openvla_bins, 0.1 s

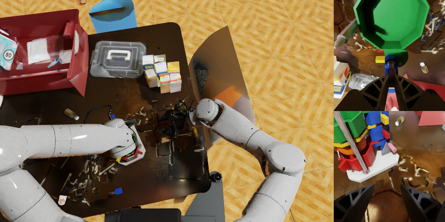R -21 64 1151, -75 22 62, 7 -91 41, 43. L -201 55 1046, -21 -10 97, -90 40 -16, 14. Camera 1194, -1 -38 -92

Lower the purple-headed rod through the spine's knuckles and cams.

128 128 128 128 128 128 121 128 129 129 128 128 128 27
